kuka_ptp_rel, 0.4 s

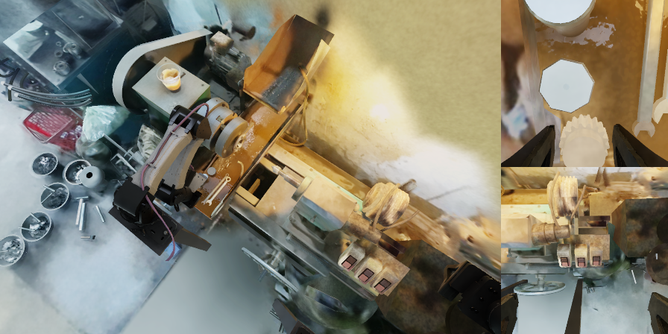R joints -14 75 92 -79 -6 -12, 276 -357 312, 47 0 -88, -1 -100 0, 90. L joints 8 181 27 80 2 8, 154 327 -254, 28 0 -96, 0 -100 0, 39. Camera 72 -23 819, 28 21 -94, 60 -80 0

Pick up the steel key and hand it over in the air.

R: GRIP(89.6)
L: PTP_REL {A1 0.67, A2 -4.68, A3 -4.32, A4 -1.42, A5 0.30, A6 0.04}
L: GRIP(44.4)
